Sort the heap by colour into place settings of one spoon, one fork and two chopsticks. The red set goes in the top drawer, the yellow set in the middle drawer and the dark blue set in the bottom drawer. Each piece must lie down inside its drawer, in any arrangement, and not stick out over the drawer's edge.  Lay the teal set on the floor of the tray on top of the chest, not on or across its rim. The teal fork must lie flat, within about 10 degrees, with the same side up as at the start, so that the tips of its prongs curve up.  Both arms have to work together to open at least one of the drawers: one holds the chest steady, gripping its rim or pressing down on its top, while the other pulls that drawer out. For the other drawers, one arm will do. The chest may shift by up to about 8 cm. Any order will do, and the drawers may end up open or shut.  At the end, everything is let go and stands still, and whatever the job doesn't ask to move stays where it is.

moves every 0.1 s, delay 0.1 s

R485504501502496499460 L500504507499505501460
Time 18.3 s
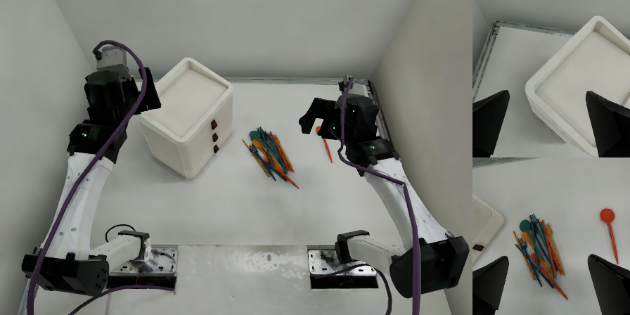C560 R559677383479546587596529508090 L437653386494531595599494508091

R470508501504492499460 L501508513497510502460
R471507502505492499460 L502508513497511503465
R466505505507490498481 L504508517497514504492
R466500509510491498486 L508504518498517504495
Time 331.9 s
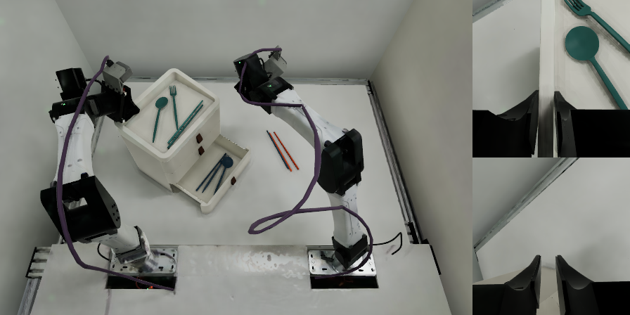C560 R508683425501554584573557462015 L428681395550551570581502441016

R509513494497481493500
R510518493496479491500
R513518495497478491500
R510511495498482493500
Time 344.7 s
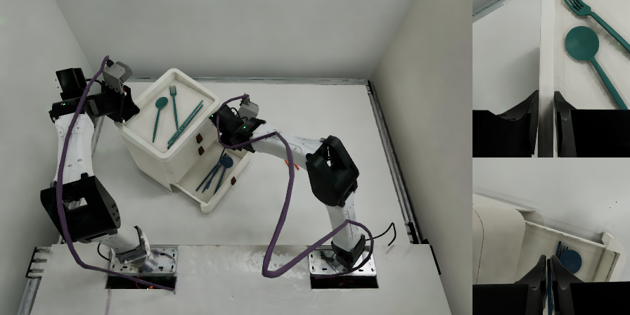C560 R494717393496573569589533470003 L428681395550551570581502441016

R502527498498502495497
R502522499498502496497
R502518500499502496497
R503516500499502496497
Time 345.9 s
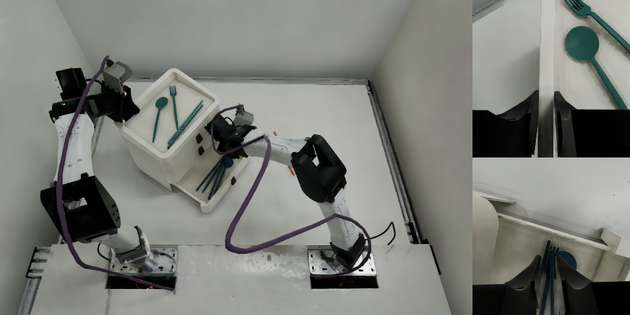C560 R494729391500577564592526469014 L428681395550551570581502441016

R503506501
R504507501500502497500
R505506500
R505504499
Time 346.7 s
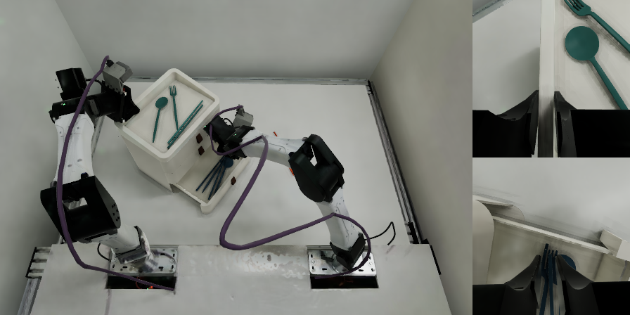C560 R494731392503576565592524468015 L428681395550551570581502441016

R501500499
hold
hold
hold
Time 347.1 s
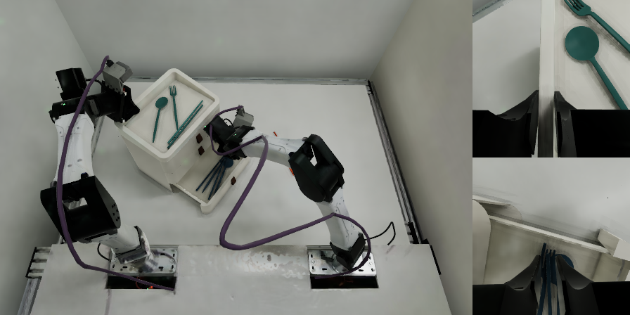C560 R495731392504576564592523467015 L428681395550551570581502441016

hold
R498485501502499503500
R496471502505499506500
R493458500509494507519
R490446498513490508519
R488446494517484506514
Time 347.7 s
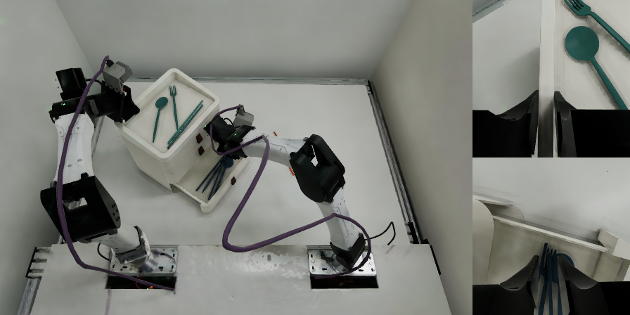C560 R494728391502575566592525469026 L428681395550551570581502441016

R486453492518480504500
R486464491519478501500
R487472491519477499500
R487472492519477499500
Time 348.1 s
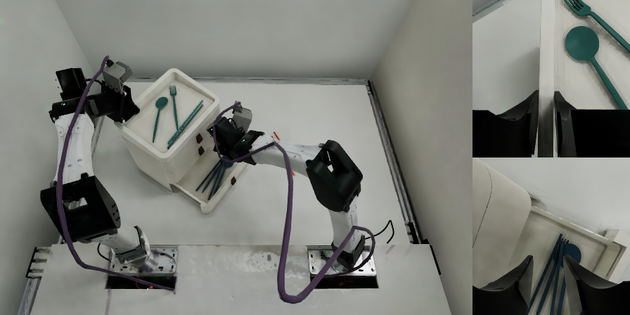C560 R491718387488566574595530488033 L428681395550551570581502441016

R486467493520476500500
R484462493521476502500
R482461492521474503500
R481462489520473503500
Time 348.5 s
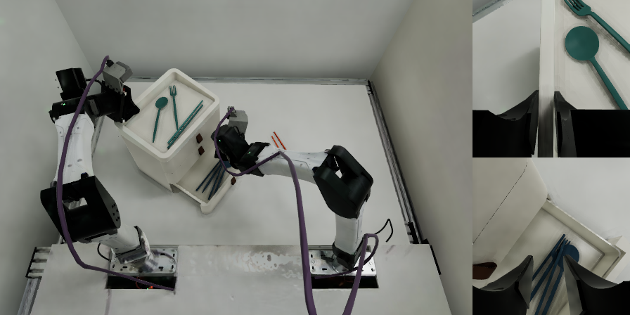C560 R490715383476556579596525511033 L428681395550551570581502441016

R480463488520473502500
R480463487520473502500
R480463486520472502500
R480463485520472502500
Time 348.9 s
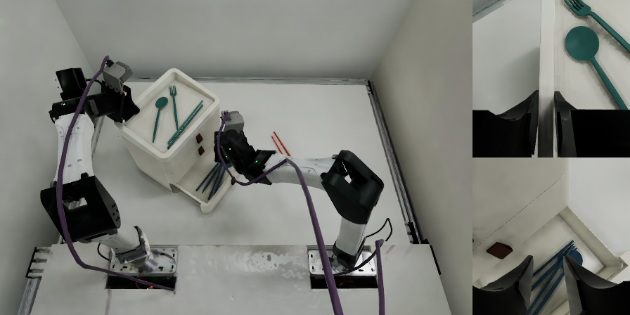C560 R488711379461546580592519534033 L428681395550551570581502441016

R481463484520472503500
R481462483520472503500
R482462482521471503500
R483464483519474503500
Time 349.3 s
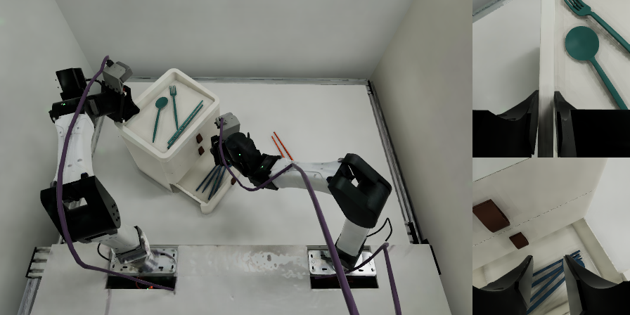C560 R485707375445538575583511555033 L428681395550551570581502441016

R485466485517477503500
R489471489513483504500
R492476491510487505500
R495480493508491505500
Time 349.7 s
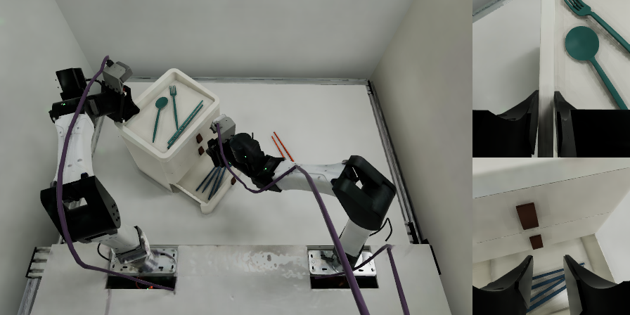C560 R482703372434531568573504569033 L428681395550551570581502441016

R497481494506493505500
R498482495506494505500
R498482495505494506500
R498483496505495505500
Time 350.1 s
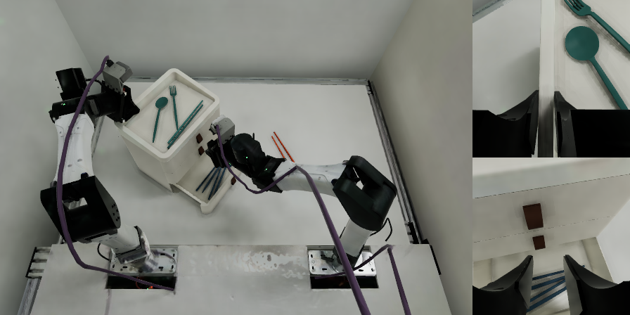C560 R482702371431530567570502571033 L428681395550551570581502441016

R498485499504497505500
R498491500502499503500
R500498501
R501503501
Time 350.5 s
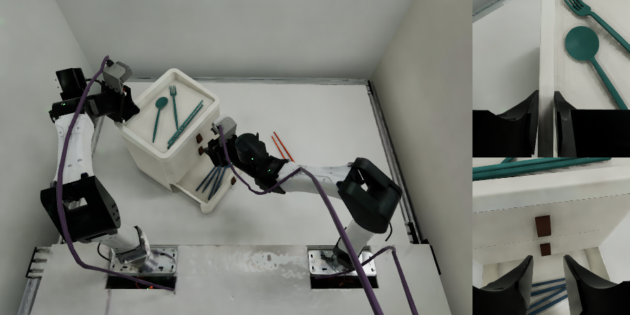C560 R481697370427523565567503574033 L428681395550551570581502441016

R501504501
R501504500
R501504500
R501504500
R501504501
R501504500
R501504500
R500504500
R492507505
R483510510
R478510513
R476507516500499500500
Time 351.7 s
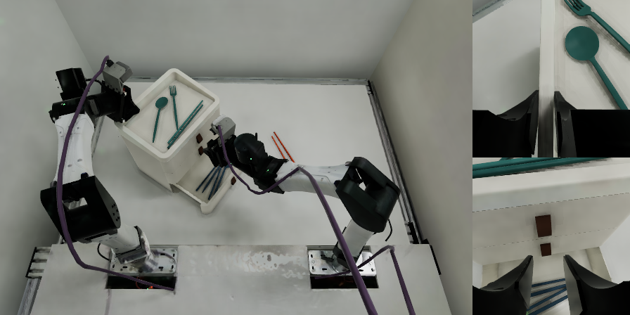C560 R480699371428524564567503574033 L428681395550551570581502441015

R480499514
R483493512
R483491511
R483493511
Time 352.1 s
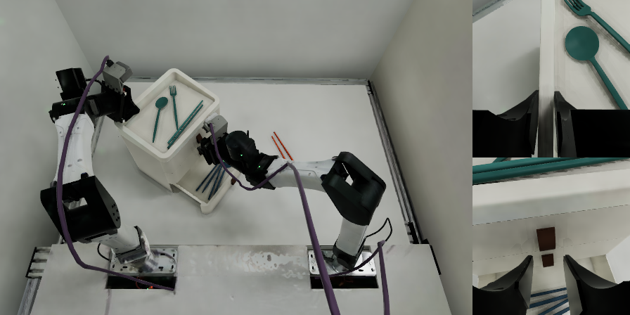C560 R475701374428525564567503574033 L428681395550551570581502441015

R487497508
R490499506
R494500504500500500466
R494499504500500500466
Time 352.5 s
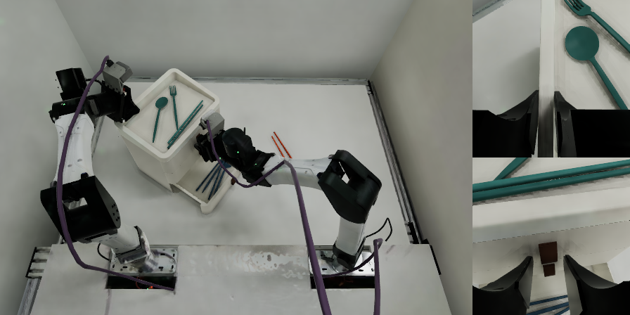C560 R473700375427524564567503574027 L428681395550551570581502441015

R494499504500500500479
R494499504501500500483
R494499504501500501483
R495499504501500501483
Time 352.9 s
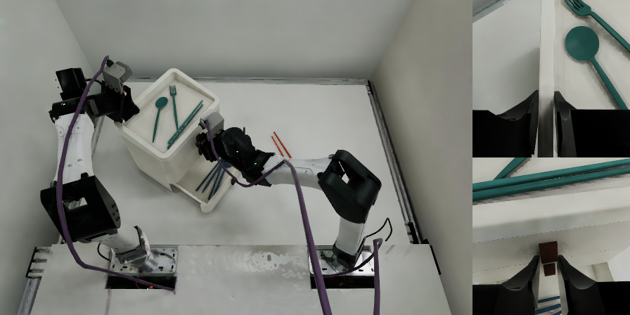C560 R473700375428525564567503574018 L428681396550551570581502441015

R506498496
R517498488
R529498480
R540498472
R537498476
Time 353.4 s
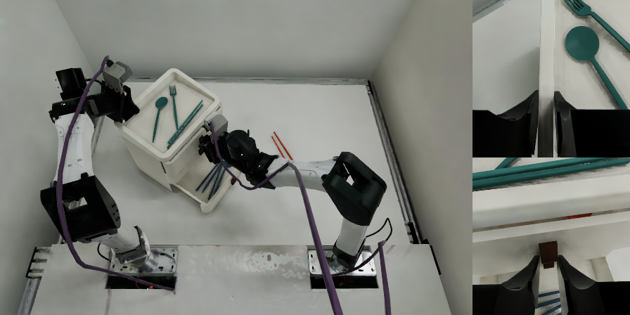C560 R477700372427524564567503574018 L428681396550551570581502441015

R536497476
R534496478
R533496477
R529495479
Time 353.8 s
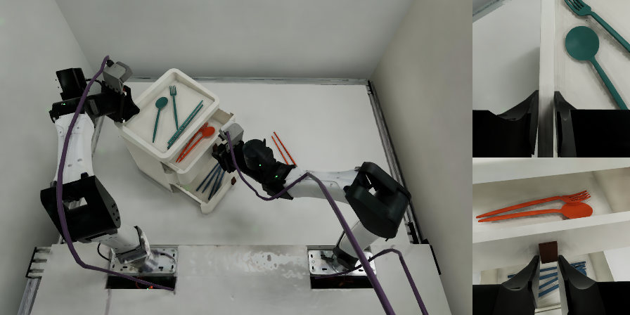C560 R488700365427525564567503574018 L428681395550551570581502441015

R524495483
R521495486
R518494488
R513494491
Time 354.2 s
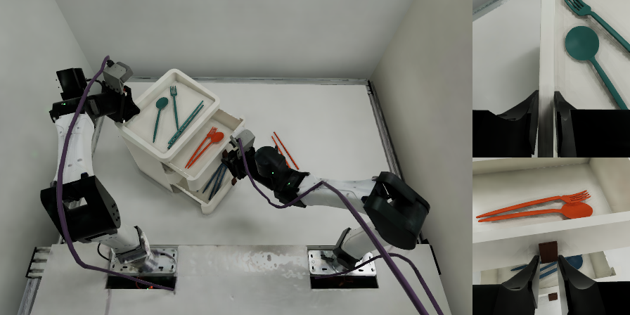C560 R494700361428525564567503574018 L428681395551551570581501441015

R511494493
R511494493 L499498501
R512495492 L499498501
R512495491 L499498501
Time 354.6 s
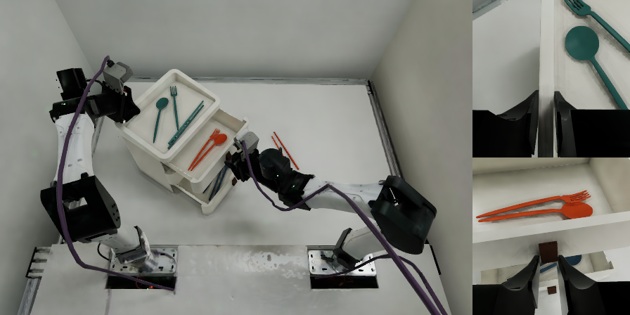C560 R497700359428526564567503574018 L428681395551551569580501441015

R512494492 L499498501
R510494493 L499498501
R508494495 L499498501
R506494496 L499498501
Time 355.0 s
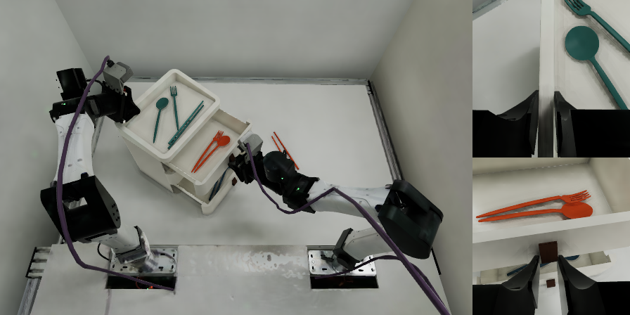C560 R499700357428526564567503574018 L428681395551551569580501441015

R504494497 L499498501
R504494497 L499499501
R504494497 L499499501
R504494498 L499499501
R503494498 L499499501
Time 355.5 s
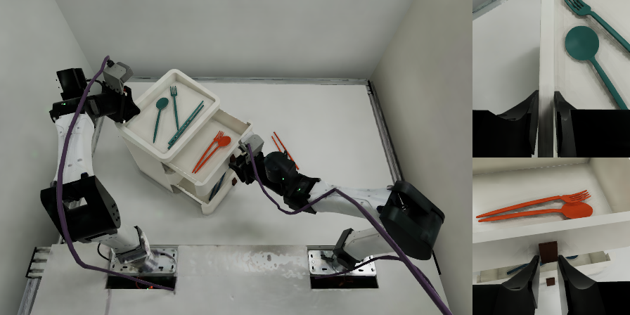C560 R500700357428526564567503574018 L428681395551551569580501441015

R501494499 L499499501
R499494500 L499499501
R499494501 L499499501
R499494502 L499499501
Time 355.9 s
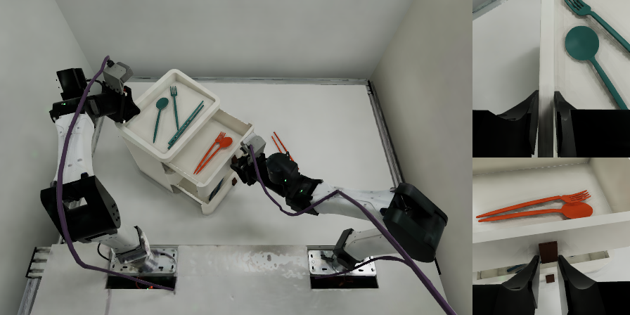C560 R501700356428526564567503574018 L428681395551551569580501441015

R499494502
R498495501
R498495501 L499499501
R498495501
R499495502
R499495501
R499495501502500501517
R498495501501500501517
R499495501501500501516
R501504500
